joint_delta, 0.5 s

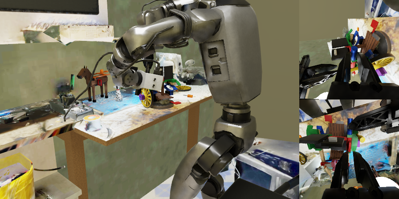R joints -124 -11 106 32 37 -17 72, 247 78 158, -11 1 -99, 23 97 -1, 9. L joints -45 80 -65 5 65 -50 51, 198 95 109, 5 -96 -26, 2 26 -97, 12. Camera -363 749 302, 64 -71 -29, -74 -67 0

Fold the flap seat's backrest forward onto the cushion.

R473480490481520508518510 L498498500502500501499488
